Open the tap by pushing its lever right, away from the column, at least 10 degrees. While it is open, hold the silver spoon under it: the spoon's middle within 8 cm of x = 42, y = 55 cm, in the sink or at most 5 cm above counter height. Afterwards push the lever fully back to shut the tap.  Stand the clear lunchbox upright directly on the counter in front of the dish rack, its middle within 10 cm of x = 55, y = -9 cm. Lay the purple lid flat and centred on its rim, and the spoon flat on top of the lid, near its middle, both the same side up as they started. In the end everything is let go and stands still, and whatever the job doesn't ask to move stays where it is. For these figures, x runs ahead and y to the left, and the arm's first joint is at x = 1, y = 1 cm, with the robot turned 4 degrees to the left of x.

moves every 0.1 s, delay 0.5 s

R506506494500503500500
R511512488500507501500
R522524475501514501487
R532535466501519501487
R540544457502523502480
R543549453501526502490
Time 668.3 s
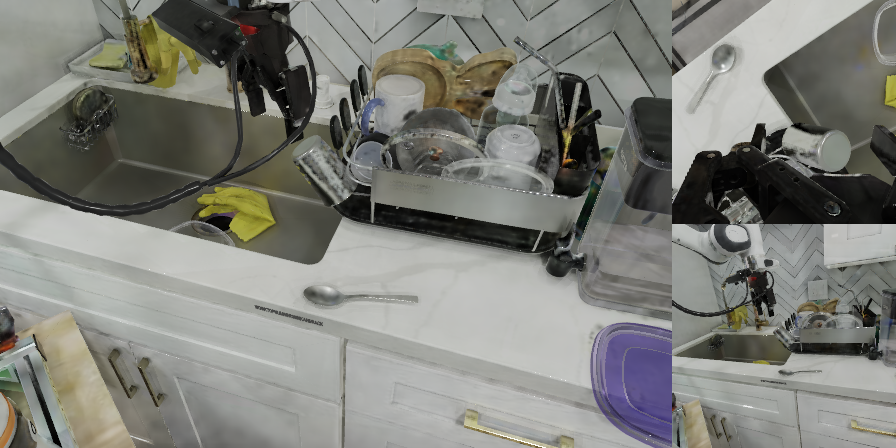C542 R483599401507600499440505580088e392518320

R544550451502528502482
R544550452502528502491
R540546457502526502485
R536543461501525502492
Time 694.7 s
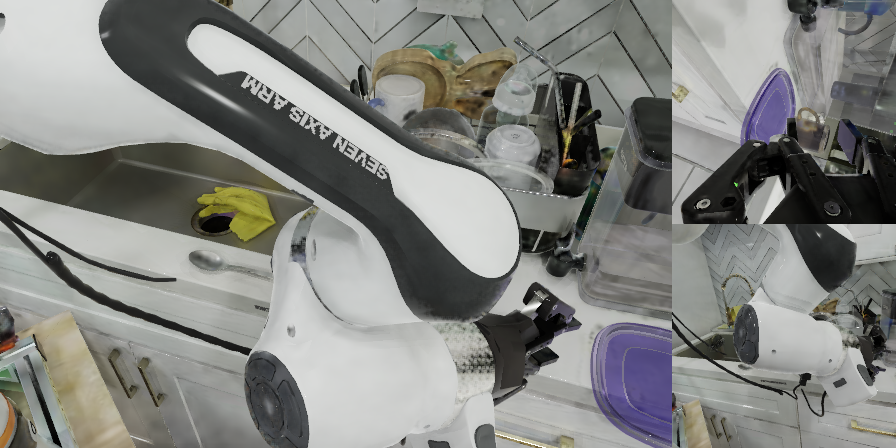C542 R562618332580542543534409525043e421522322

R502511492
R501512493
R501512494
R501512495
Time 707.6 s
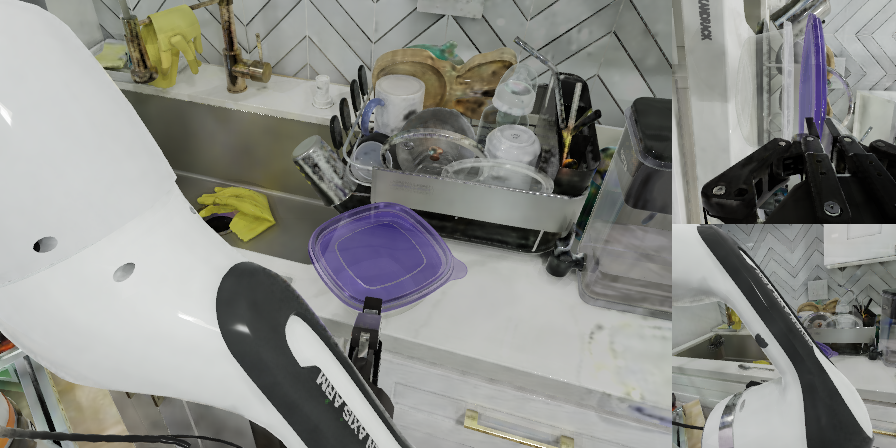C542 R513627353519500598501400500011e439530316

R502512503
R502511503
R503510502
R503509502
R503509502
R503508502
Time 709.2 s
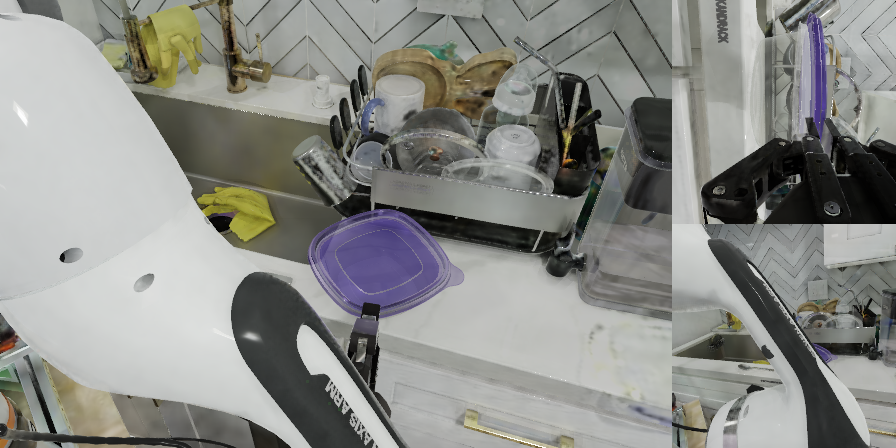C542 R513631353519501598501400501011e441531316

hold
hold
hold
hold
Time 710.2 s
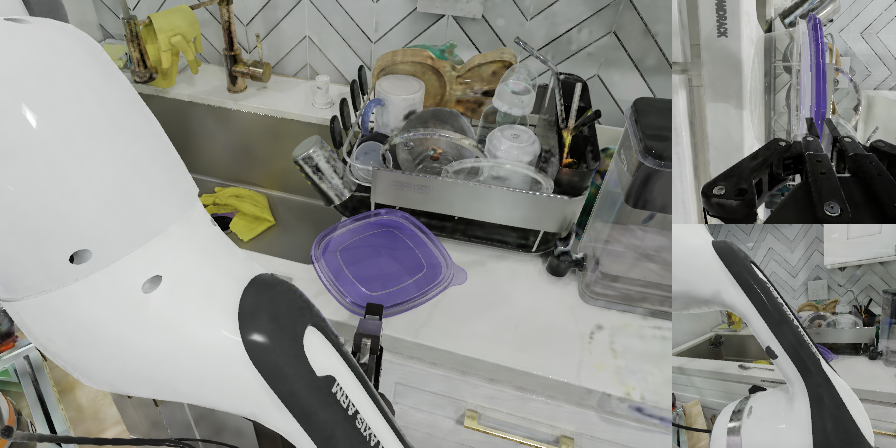C542 R514631353519500598500400500011e442532316

hold
hold
hold
hold
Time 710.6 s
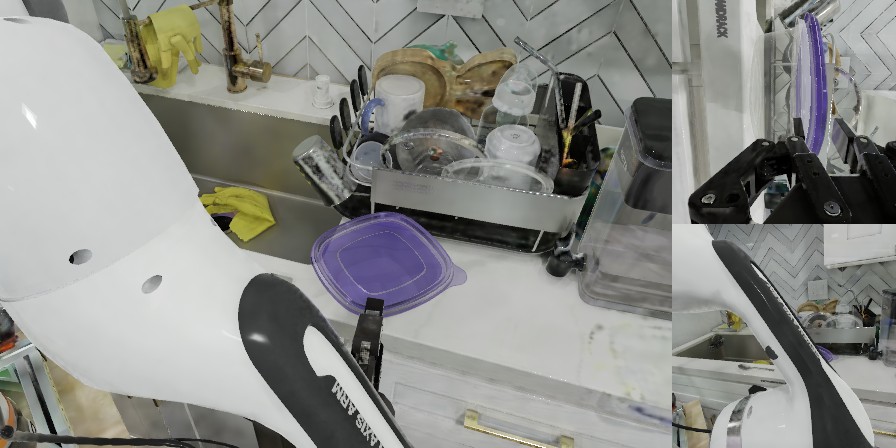C542 R514631353519500598500400500031e442532316

hold
R497499489
R495499478
R490499470497500501500
R484499466493499502500
R474497480483499504500
R466491496474500507500
R458485512465501509500
R451477522461502509500
R446473528460503508500
R445470529460504506500
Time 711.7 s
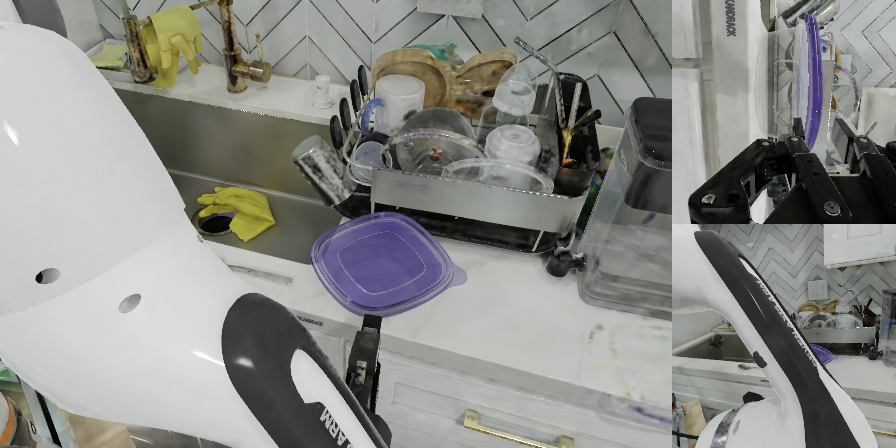C542 R512631346520504598501400503031e439530314

R446472531459505504500
R447477531458505504500
R448487533457505504507
R450495534457506504507
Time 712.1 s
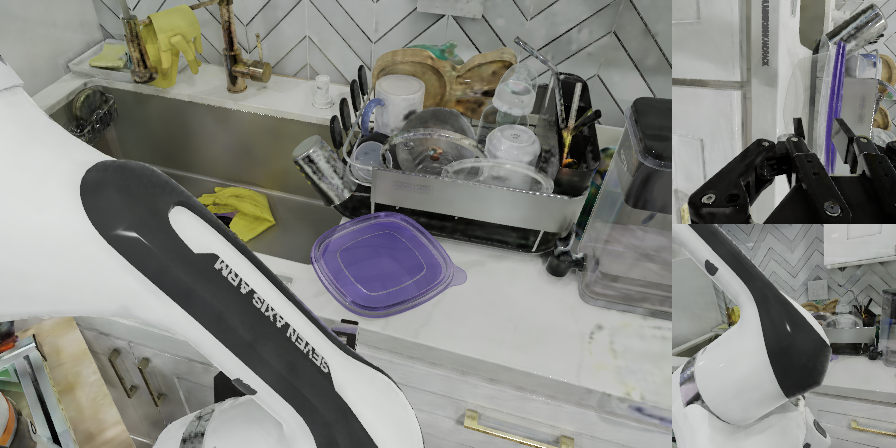C542 R504633347515537592511407536031e417522315

R455500536456506504509
R459502537456506504500
R465507536459505504506
R469510536462504505500
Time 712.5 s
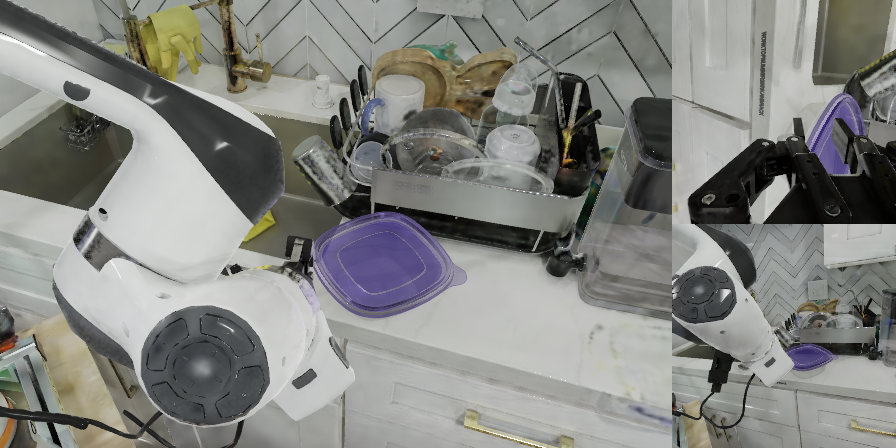C542 R490625359509571570518430569032e381520317

R479514528471504505500
R488519520478503504500
R499515508487502503500
R504510501493502503500
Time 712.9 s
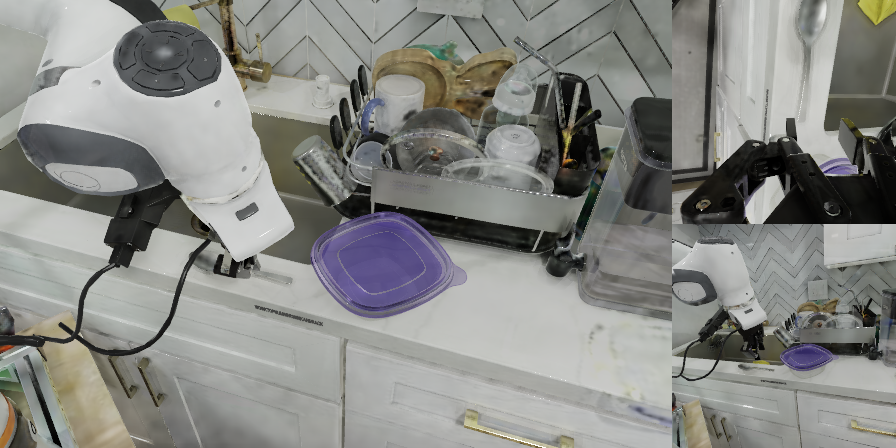C542 R475625373504594533523467591043e362526323

R507503497496501502500
R507499497497501501500
R505498497
R504498497
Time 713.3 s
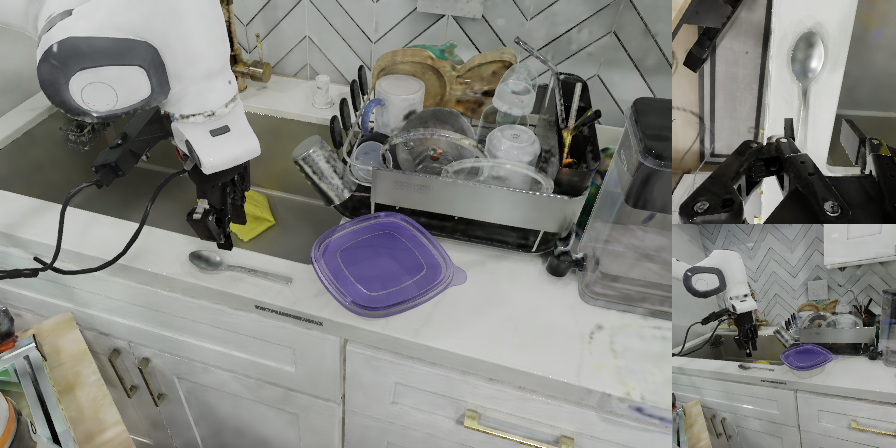C542 R466629383502600505526495596045e361527330

R502498498
R501499498
hold
hold
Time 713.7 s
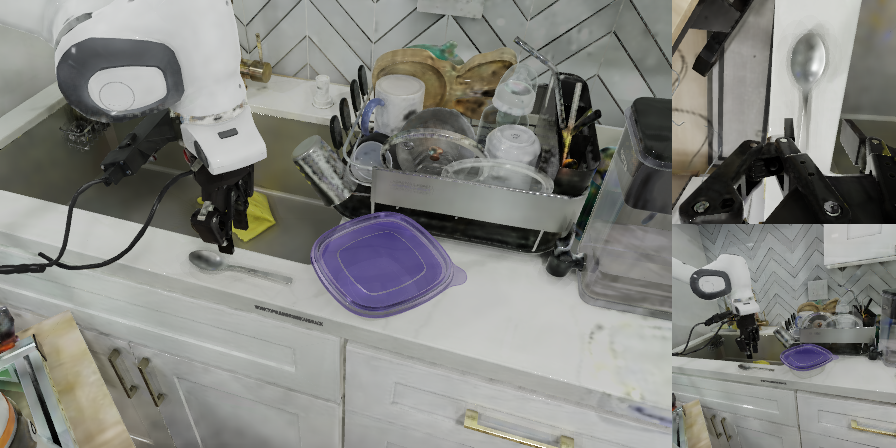C542 R466632384500600502527498596045e365525332

hold
hold
hold
R500508500500500500494
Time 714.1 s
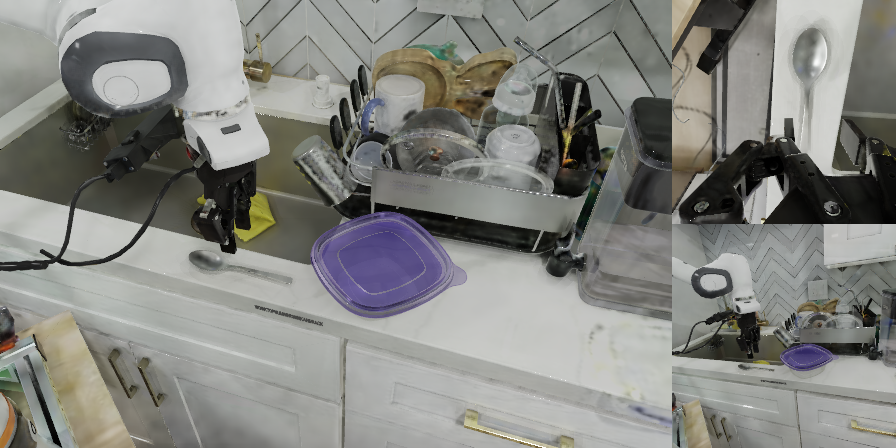C542 R467631383500600500527500596045e366525332

R500517500500500500494
R500527499500500500488
R501535498501500499492
R502535498501500499490
R502532498
R502527499
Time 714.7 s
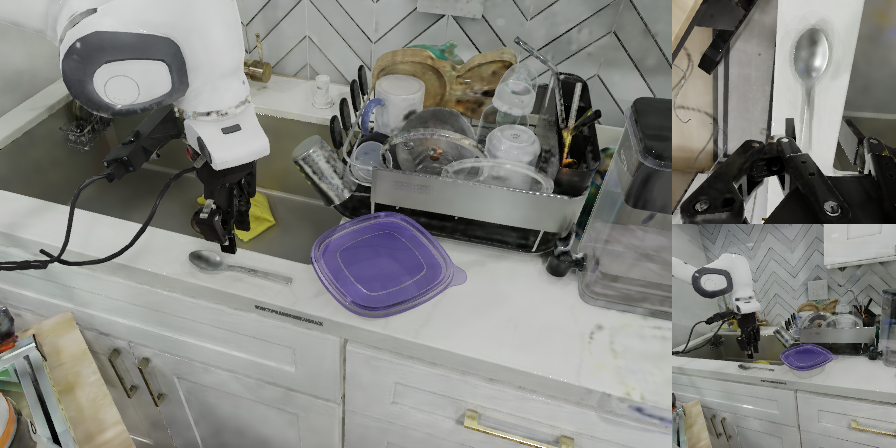C542 R467631383500600499527501596041e366525333

R502522500502501498500
R502516500502501497500
R502510499502501497500
R501506499502501497500
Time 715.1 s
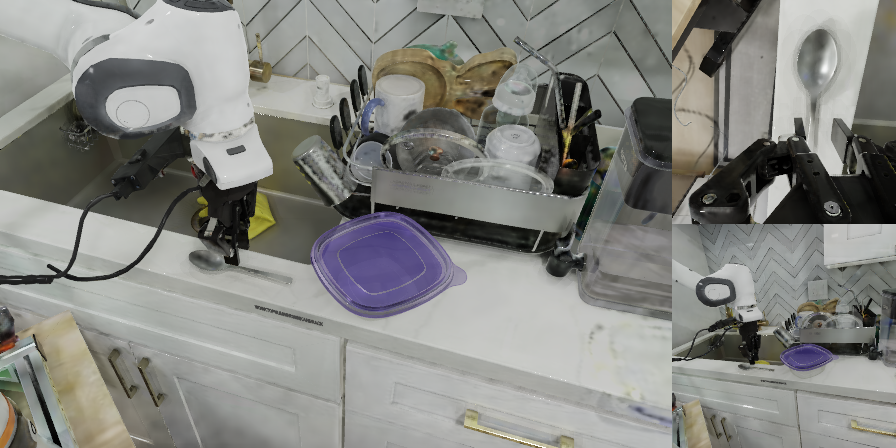C542 R467639383498600498527502596028e371524334

R501504499501500497500
R501504499501500497473
R501504499501500497473
R500504498501501498477
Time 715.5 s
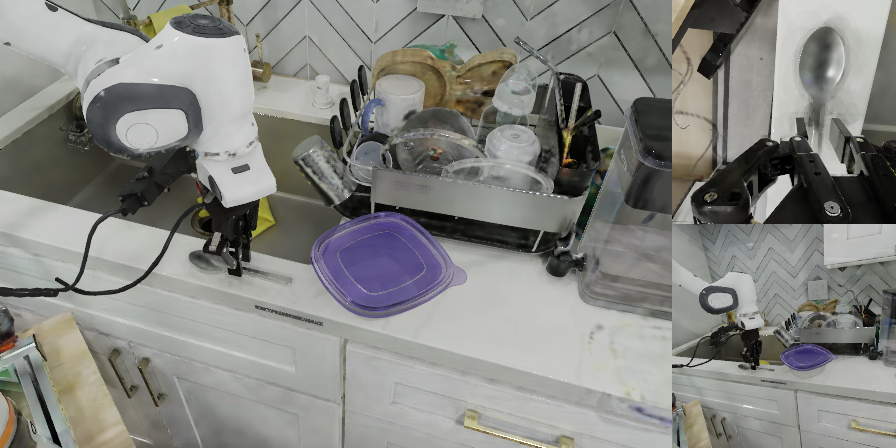C542 R467644383498600499527502596027e375523334

R499502499501501499487
R499501499501500499495
R498501499501500500495
R498501499500500500495
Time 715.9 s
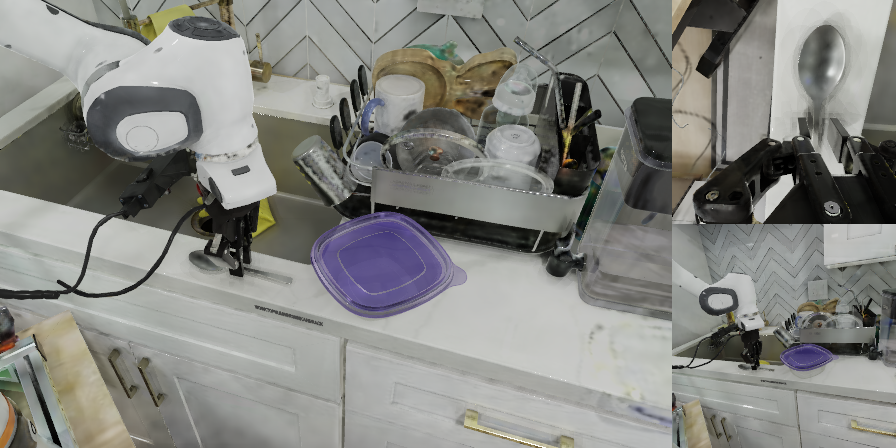C542 R467645383499600499527502596018e375522335

R497501499
R497501499
R497501499
R497501499
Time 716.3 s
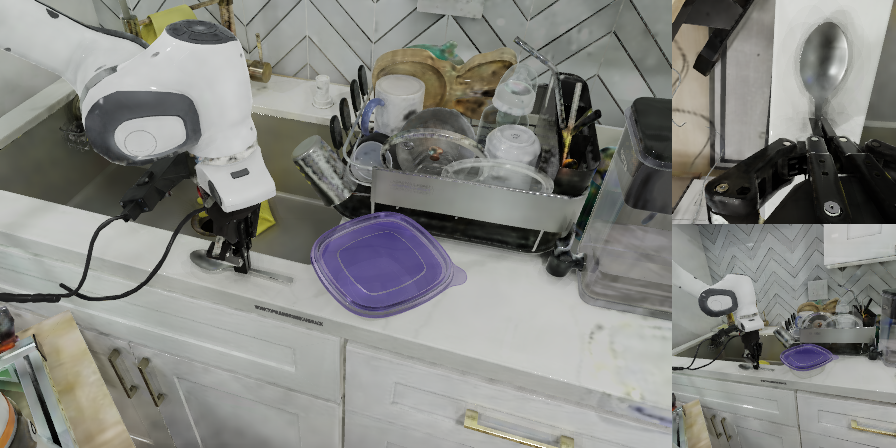C542 R468646383500600500527500596005e375522335

R498501499
R498501499
R499501499
hold
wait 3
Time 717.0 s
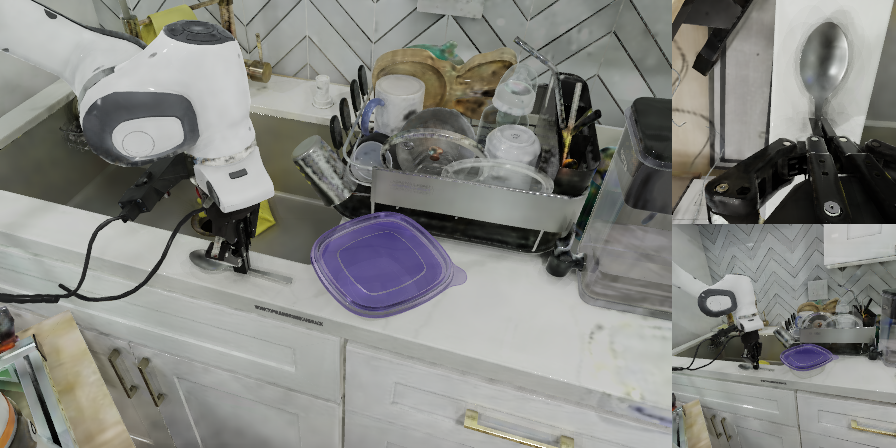C542 R467646383501600500527500596005e374523334

hold
R498489499
R497477500
R492459506501497500495
R490442513503495499495
R481435534506486497495
R473435550509478495495
R465442564511471494495
R460449569512467494495
R463455573513465495495
R467458575513465495495
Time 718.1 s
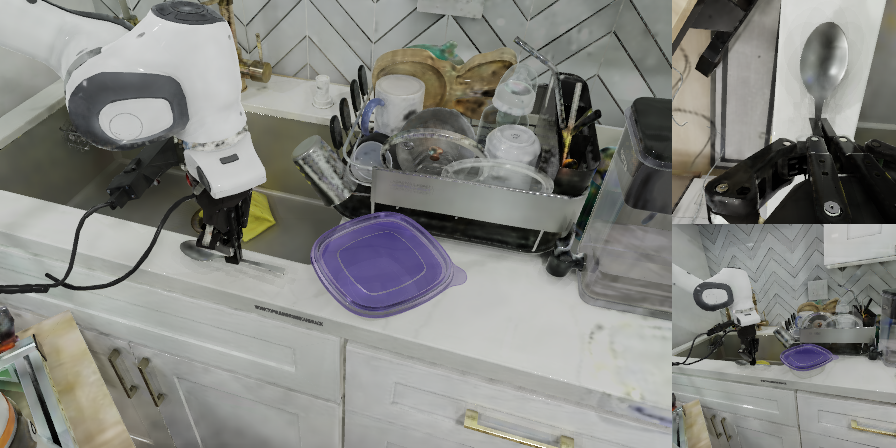C542 R464639384500600500525500597005e368524331

R478463581514464495495
R486467587514464495495
R496475594514464495495
R503481599513465496495
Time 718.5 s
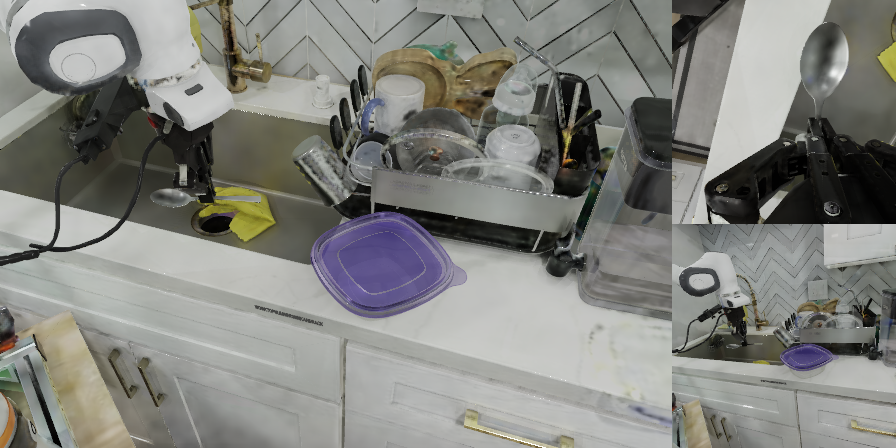C542 R453625402505599511497489599005e360527323

R511487603513465497495
R517491605512466498495
R522494606512466498495
R526496607512467498495
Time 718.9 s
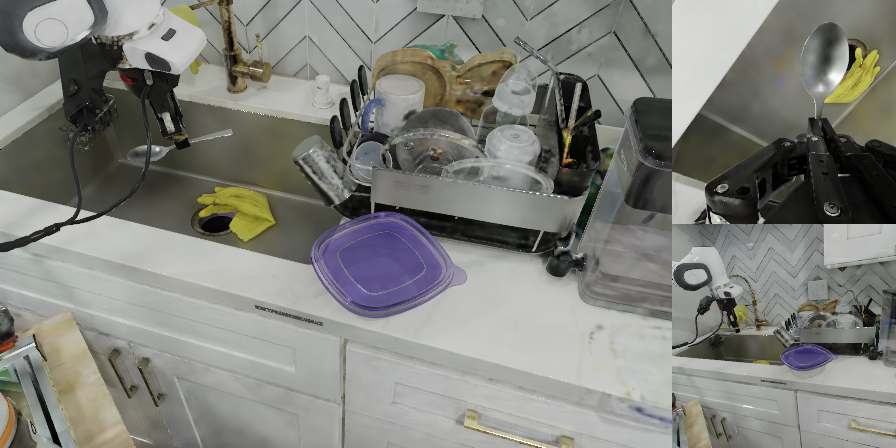C542 R443615424507596526461478590005e363526319

R527498608511471498495
R527500609510475499495
R525504604508483500495
R525506600506489501495
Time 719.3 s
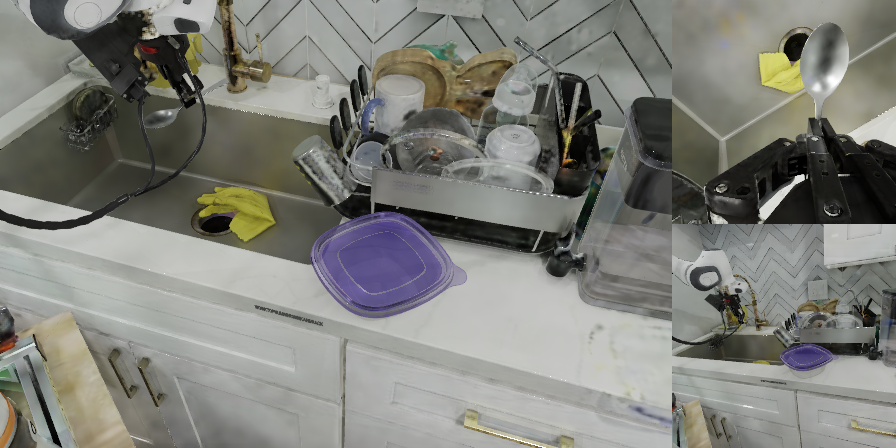C542 R442612449502592539432473568005e380521327

R524507583504495502495
R524506567503499503495
R523504545502501502495
R523501527
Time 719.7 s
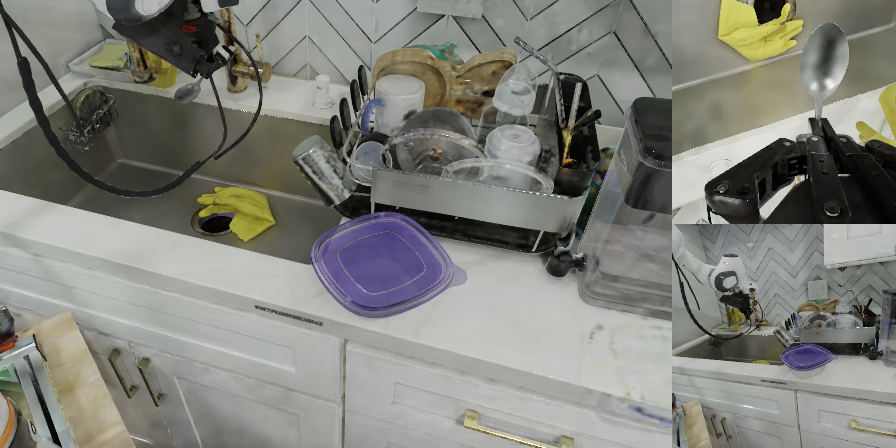C542 R445612475493589545415471544005e404521341

R522499515
R521498508499503500495
R520498505499503499495
R520499504499503499495
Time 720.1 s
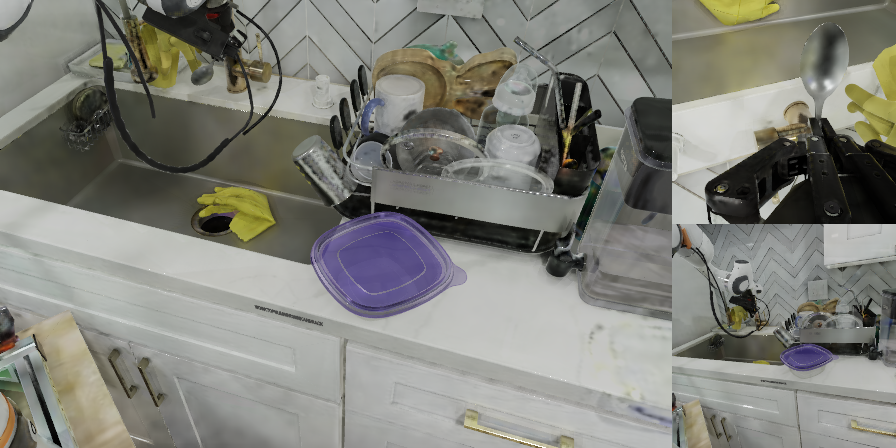C542 R445614496488587548412469535005e421529354

R517501503
R511501502
R505501502
hold
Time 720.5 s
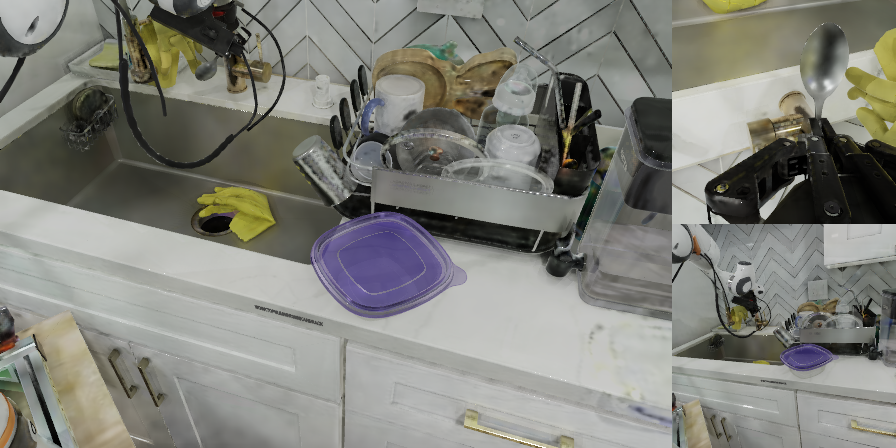C542 R446614500487586550412467535005e424532357

R498500500
R498499499
R499499498
R500499498
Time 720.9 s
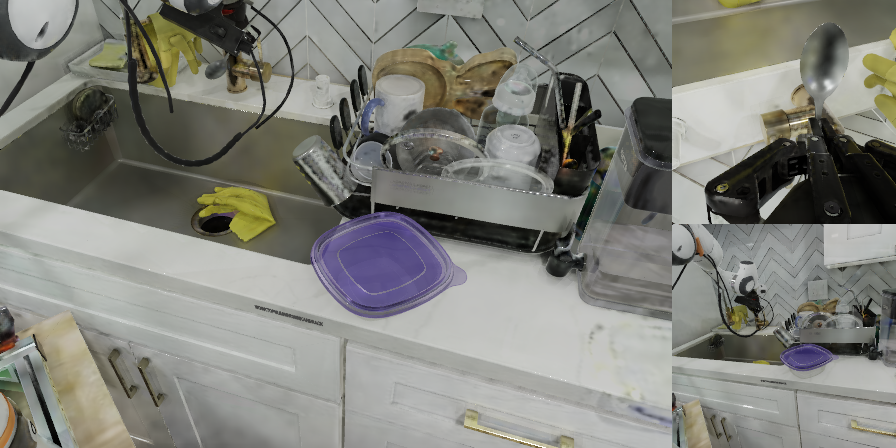C542 R451614501489586549413468537005e425533358

R500499498
R500499498
R500499498
R500499498
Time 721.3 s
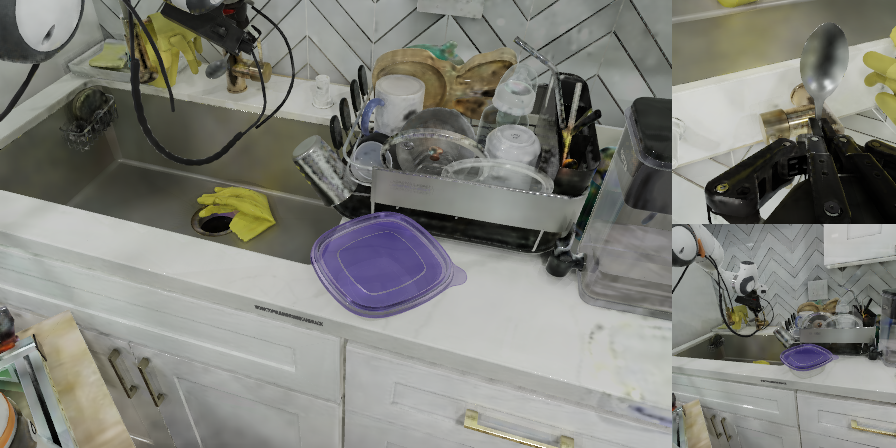C542 R451614502489586549413468537005e426533359

R500499498
R500500498
R500500498
R500499498
R500499498
R500500498
R500500498
R500501498
R500502498
R500502498
R500501498
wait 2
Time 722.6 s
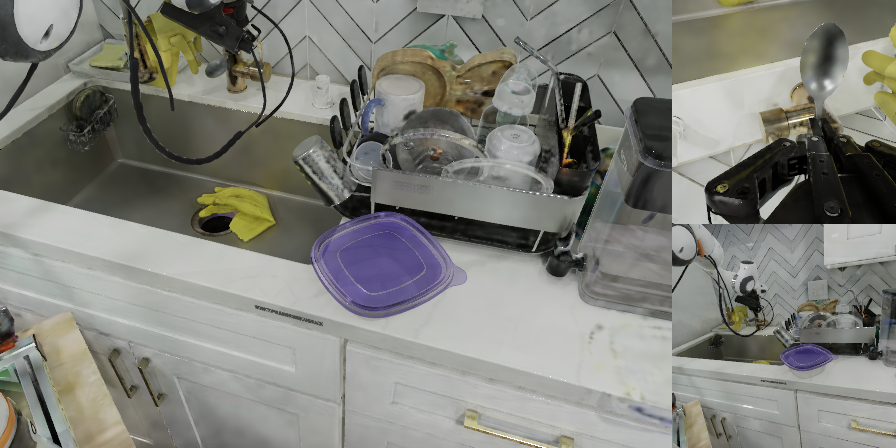C542 R451614502489586549413468537005e426533359

hold
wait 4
R500501509
R500503517
R502504528
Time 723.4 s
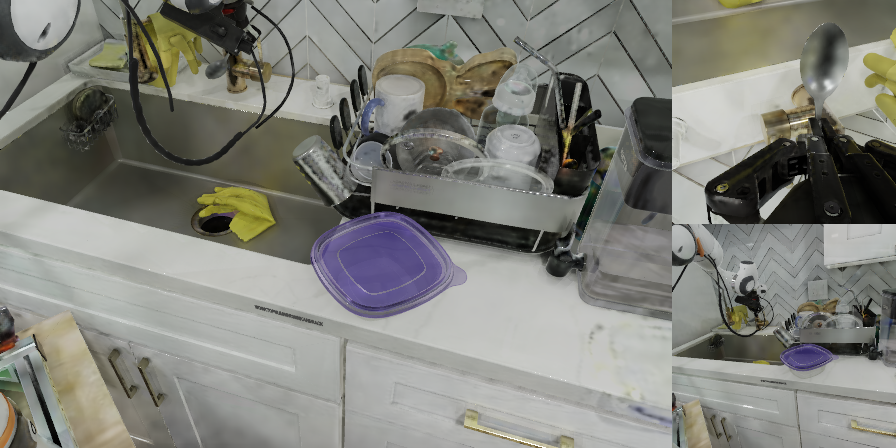C542 R451614501489587549413468537005e425533359

R504505538
R507507544
R510508547
R512509544
R512508541
R509507532
R506507524
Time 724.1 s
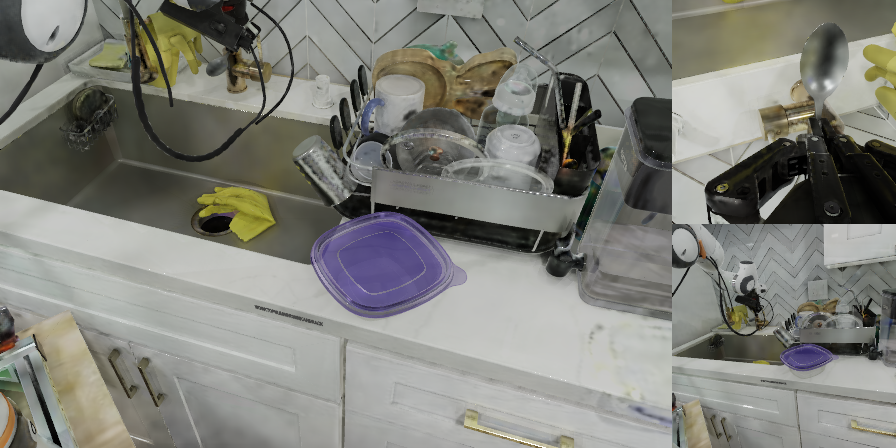C542 R451614505490587549412469537005e426535361

R510507516
R516507509
R521507505
R524508503
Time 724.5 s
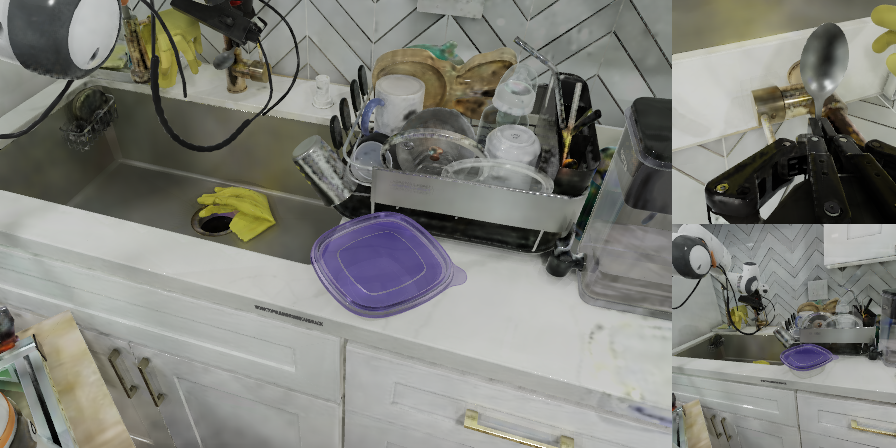C542 R453615513490587549412469537005e429541367

R524508502
R523508502
R518507504
R512506507
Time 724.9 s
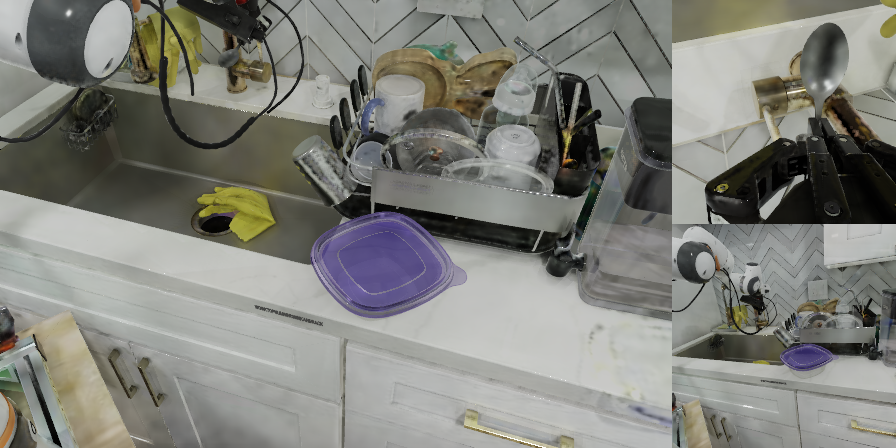C542 R455615515490587549413468538005e430543369

R506505508501497501495
R503505509500497501495
R499505499500497501495
R495504490
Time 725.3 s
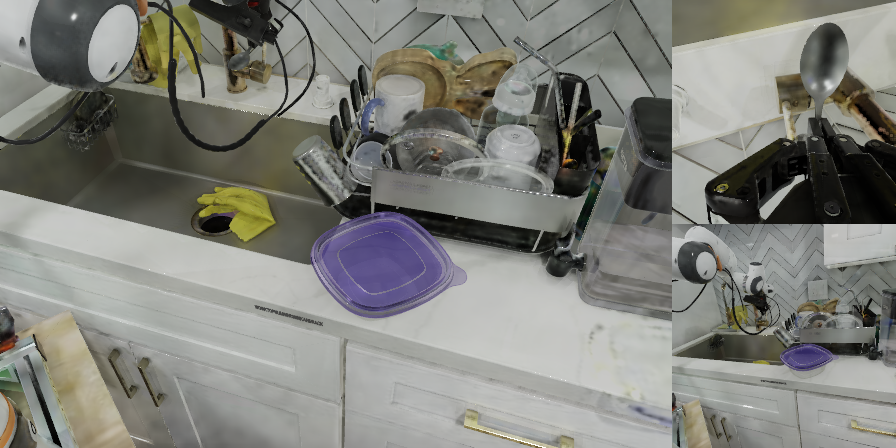C542 R461616513491587548413469539005e432543369

R490505478501499503495
R485505466500501504495
R482510455499507508495
R480515448498513512495
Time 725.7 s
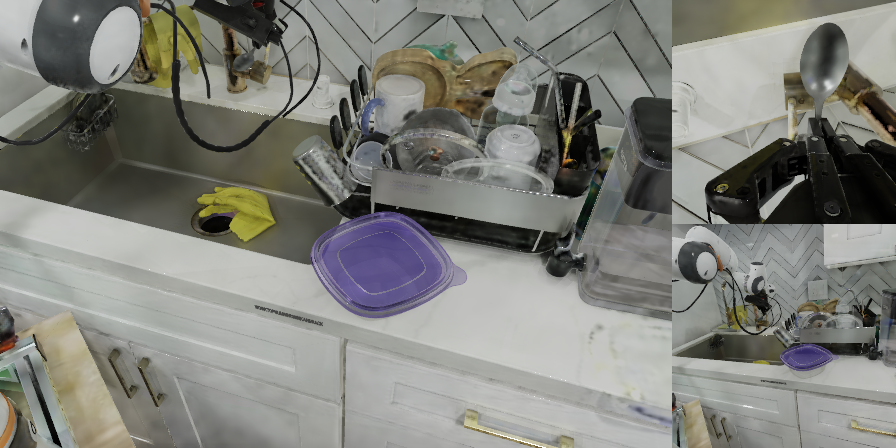C542 R463616512491587548413469539005e432543368

R478523444497519518495
R477530442496523521495
R475536447495526523495
R474540452494528524495
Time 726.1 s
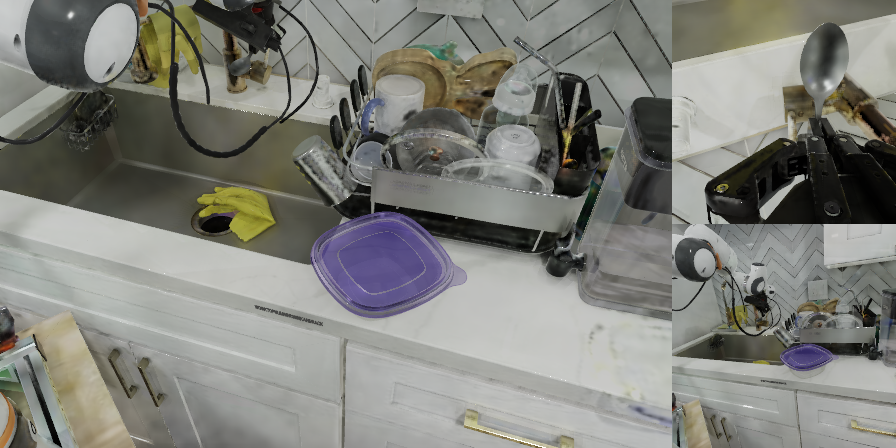C542 R461617508487587548415466539005e432541365

R471542462493529524495
R468544470493529524495
R466545479494529524495
R464545485494529524495
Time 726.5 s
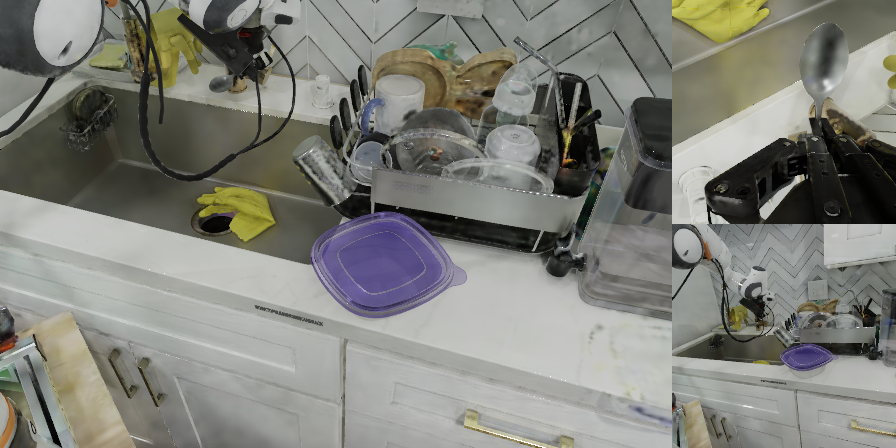C542 R454623495477585548430451553005e430535358

R460545497494529525495
R457546508494528526495
R455540521495526524495
R455535531495523521495
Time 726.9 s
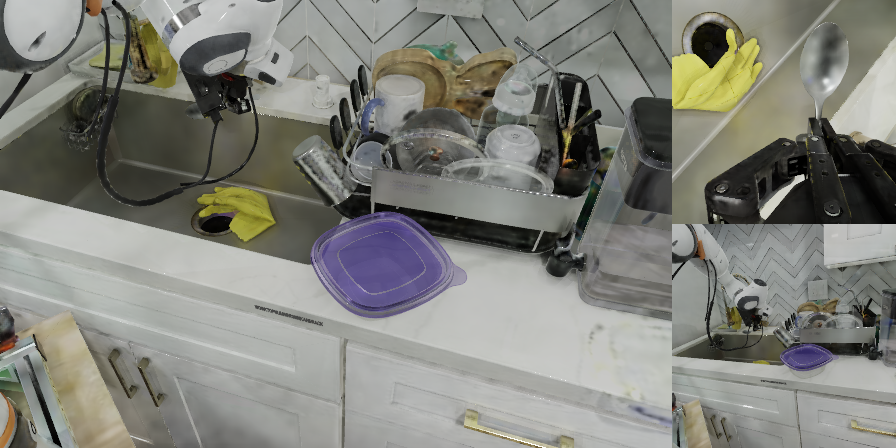C542 R446637484467581549462441571005e429532354

R463526533497518516495
R471517533498514513495
R485508527499510508495
R496503520500507505495
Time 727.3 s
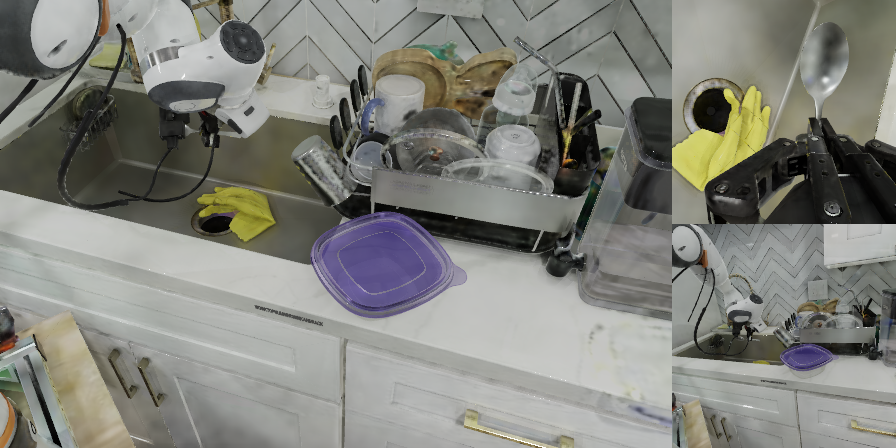C542 R433650481461575553497441581005e431535356

R502500515501506503495
R503499511501505502495
R502499510501504502495
R501500509501503501495
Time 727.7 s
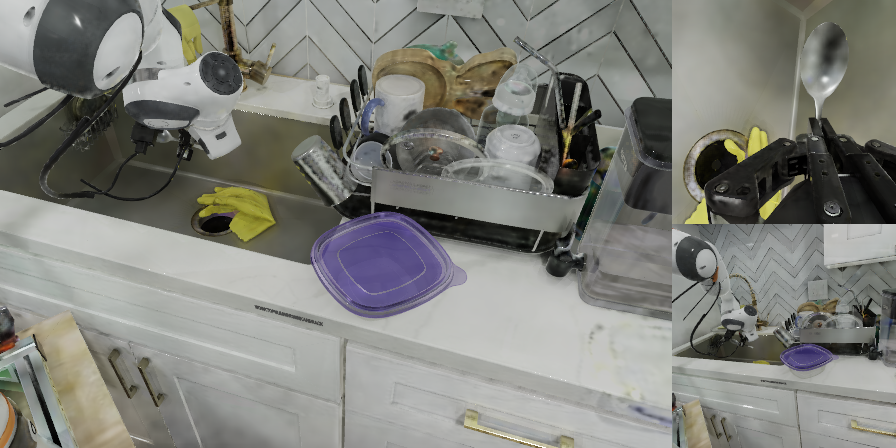C542 R421658487458571556518446582005e435541363

R501500508
R500501505
R500501503
hold
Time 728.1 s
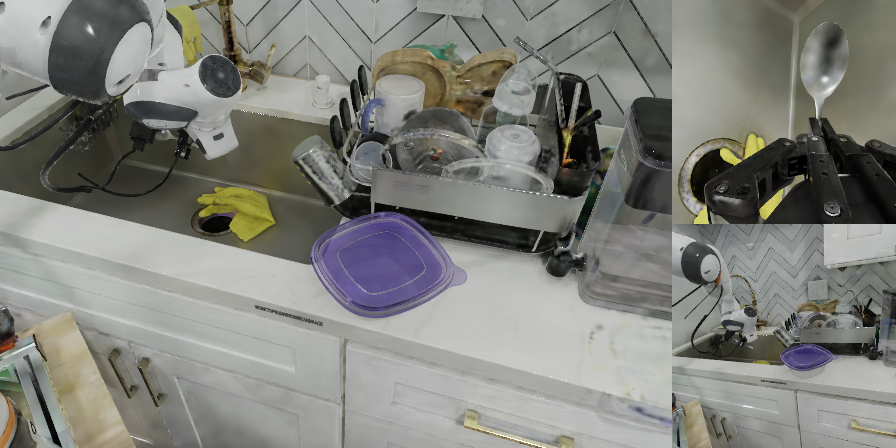C542 R421658489458570557522447582005e436543364

hold
hold
hold
hold
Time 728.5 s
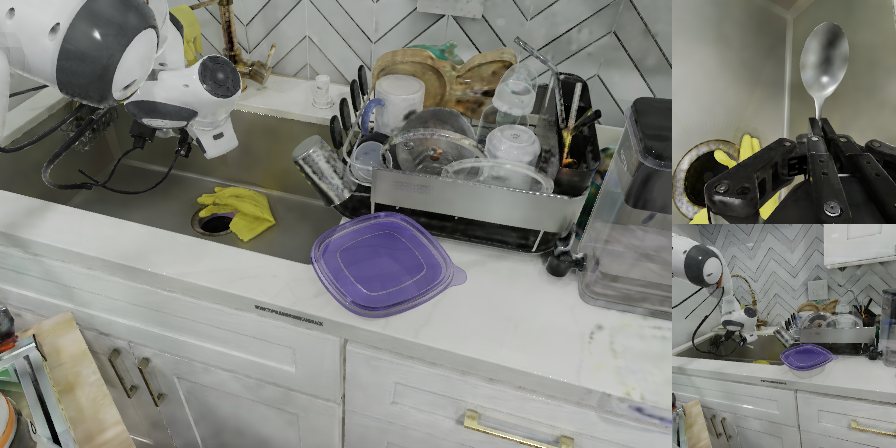C542 R421658491458569559524446581005e437544365

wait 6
R508495493500497497495
R516491486501495494495
R533482475502489488495
R546474463502483483495
R556463460502478478495
R561455461502475475495
R559448472503473473495
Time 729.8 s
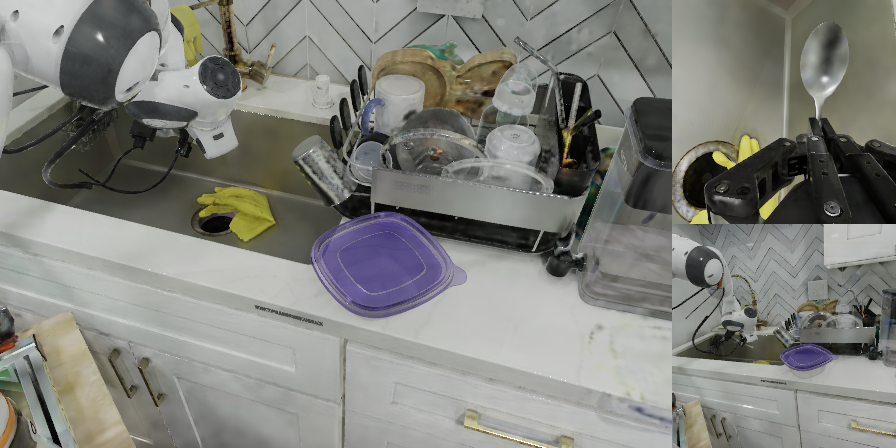C542 R421658491459569559524446581005e437544365

R556444482503472473495
R555442493503471473495
R556443499503471473495
R556451509503471473495
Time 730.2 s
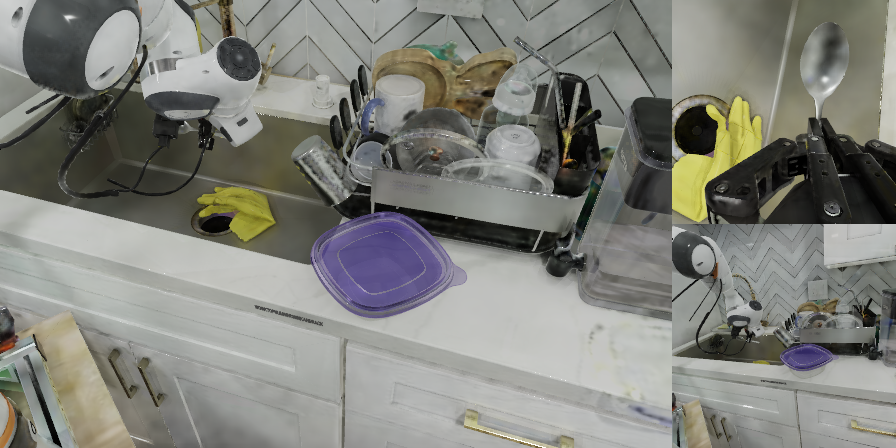C542 R435651487463573557505440580005e435538359

R555460517502472473495
R549475529502473475495
R544488539502474477495
R538503548502475479495
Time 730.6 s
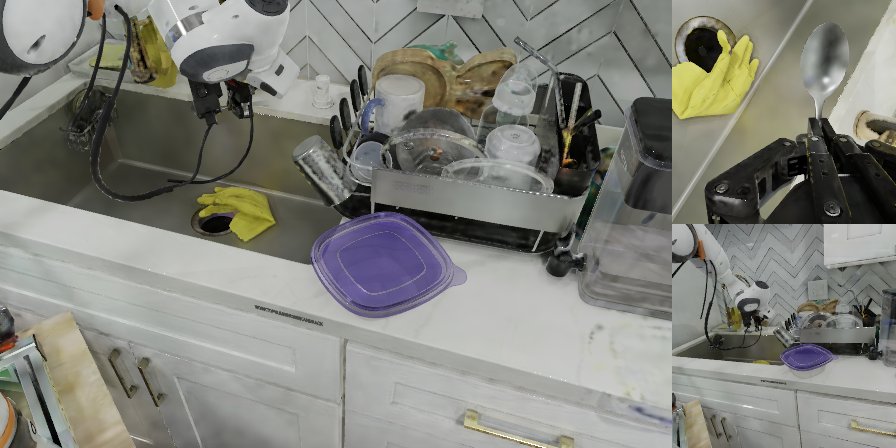C542 R453633485470580553469440573005e429532353

R537512553502476481495
R532516547501480484495
R529517539500483488495
R523515524499488492495
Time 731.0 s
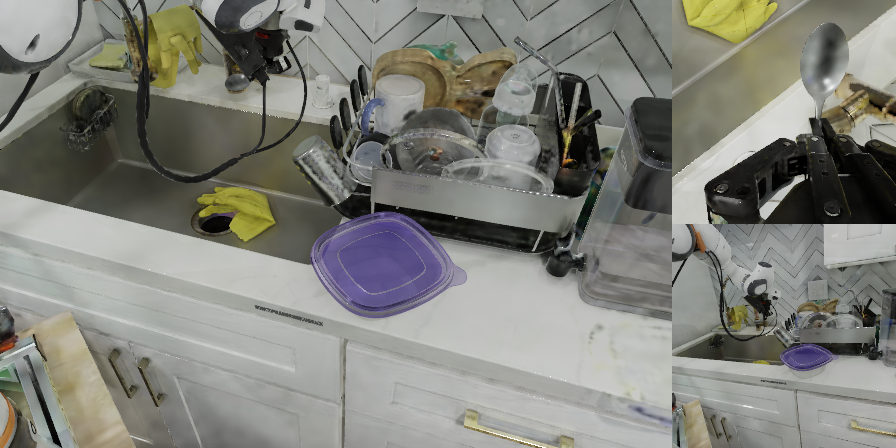C542 R468617490482584550437451560005e430533354

R518512512498492495495
R514511503497495497495
R512510498497496498495
R510510496497496498495
